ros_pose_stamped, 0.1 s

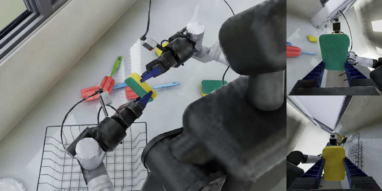R 358 104 250, -15 99 7, 51 14 -85, 57. L 319 91 224, 40 -92 0, -49 -21 85, 59. Camera -130 373 1070, 45 -27 -85, -52 -86 0
right_pose: {position: {x: 0.3579, y: 0.1042, z: 0.2497}, orientation: {x: -0.639, y: -0.234, z: -0.145, w: 0.718}}
right_gripper: {position: 0.0571}
left_pose: {position: {x: 0.3188, y: 0.0912, z: 0.2237}, orientation: {x: 0.705, y: -0.051, z: 0.331, w: 0.626}}
left_gripper: {position: 0.0587}

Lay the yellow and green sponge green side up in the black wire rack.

right_pose: {position: {x: 0.3577, y: 0.1033, z: 0.2505}, orientation: {x: -0.639, y: -0.234, z: -0.144, w: 0.718}}
right_gripper: {position: 0.0907}
left_pose: {position: {x: 0.3186, y: 0.0906, z: 0.2233}, orientation: {x: 0.705, y: -0.051, z: 0.331, w: 0.625}}
left_gripper: {position: 0.0295}
